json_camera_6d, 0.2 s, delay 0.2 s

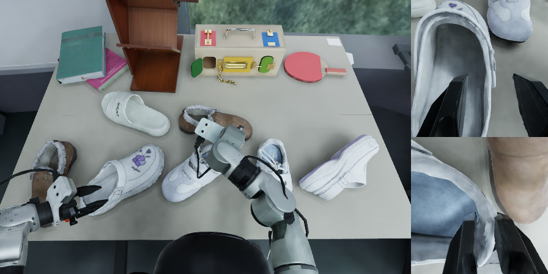R 62 20 685, 1 7 100, 48 -88 6, 15. L -262 145 578, 71 -17 68, 59 67 -45, 38. Camera 688, 0 -47 -88
{"right": {"position": [0.062, 0.020, 0.685], "rotation": [-0.878, -0.477, 0.046, 0.479, -0.876, 0.057], "gripper": 0.015}, "left": {"position": [-0.262, 0.145, 0.578], "rotation": [0.377, -0.722, -0.579, 0.589, 0.670, -0.452], "gripper": 0.038}}

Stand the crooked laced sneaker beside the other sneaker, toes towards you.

{"right": {"position": [0.064, 0.015, 0.674], "rotation": [-0.888, -0.457, 0.044, 0.459, -0.885, 0.075], "gripper": 0.000}, "left": {"position": [-0.262, 0.145, 0.578], "rotation": [0.377, -0.722, -0.580, 0.589, 0.670, -0.452], "gripper": 0.037}}
